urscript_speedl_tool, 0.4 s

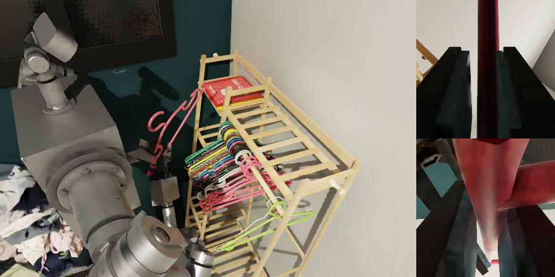R -172 678 633, -17 -65 74, -23 -70 -67, 8. L -150 642 669, 76 -58 -31, -65 -71 -26, 8. Camera 955, 0 67 74, 100 0 0

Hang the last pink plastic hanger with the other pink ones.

speedl(in_tool([0.000, 0.000, 0.000, 0.00, 0.00, 0.00]), a=5) # right
rq_move(255) # right
speedl(in_tool([0.000, 0.000, 0.000, 0.00, 0.00, 0.00]), a=5) # left
rq_move(124) # left
